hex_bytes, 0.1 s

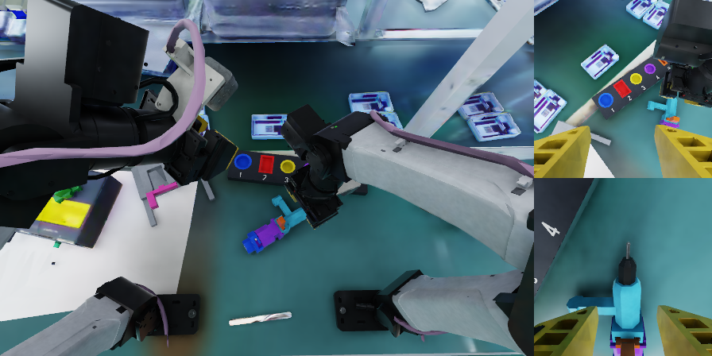R 80 535 174, -11 99 -6, 52 0 -85, 45. L -76 321 209, 46 74 49, 74 -1 -68, 49. Camera 590, 0 91 41, 100 0 0

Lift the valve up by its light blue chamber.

80080080080080080082680080080080080080078D
